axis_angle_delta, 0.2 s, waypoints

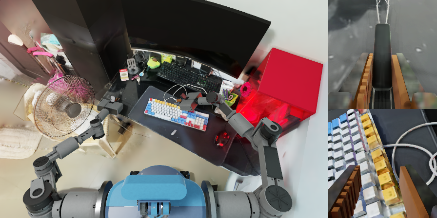R 591 -116 94, 31 73 -61, 80 -55 -24, 25. L 641 286 33, 81 -22 -54, -26 -97 0, 12. Camera 11 -19 1143, 45 -1 -89, 0 -100 1

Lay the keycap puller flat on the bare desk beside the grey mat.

right position: -0.1 0.1 0.1; rotation: -0.47 0.75 0.47 0.3; gripper: 2.5
left position: 0.2 0.0 -1.4; rotation: -0.46 0.87 -0.18 0.3; gripper: 2.7
